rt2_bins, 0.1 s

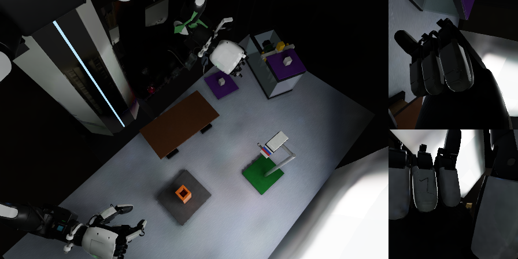R 410 -165 87, -8 99 -12, -98 -10 -18, 44, tips 39 102 69, 40 34 75, 23 74 8, 39 72 -5, 53 72 -17. L 220 410 96, 8 10 -99, 99 12 9, 36, tips 30 -103 73, 31 -42 75, 19 -74 9, 32 -73 -5, 47 -73 -20. Camera 541 -50 857, -27 23 -93, 65 76 0

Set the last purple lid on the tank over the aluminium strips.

0 128 128 128 128 128 128 120 128 128 128 128 128 128 128 128 128 128 128 128 128 128 128 127 125 125 124 130 124 143 128 128 128 128 128 128 128 128 128 128 128 128 128 128 128
